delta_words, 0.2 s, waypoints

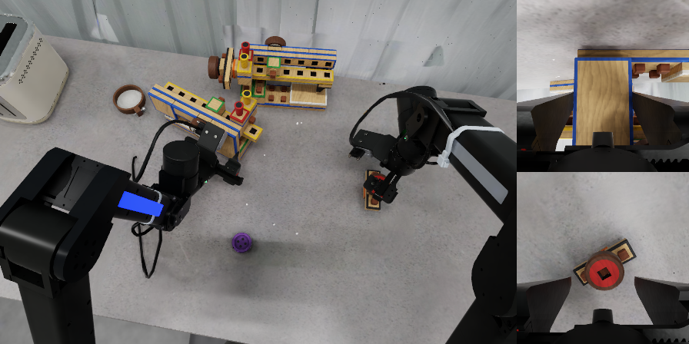R 273 658 248, 1 100 0, -62 1 -78, 72. L -76 694 333, 41 54 73, -87 0 49, 63. Camera 757, 0 93 37, 100 0 0

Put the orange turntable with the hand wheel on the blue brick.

R down 13 tipaway 0 open 1 L left 1 down 8 near 4 tipnear 2 tipleft 1 close 41
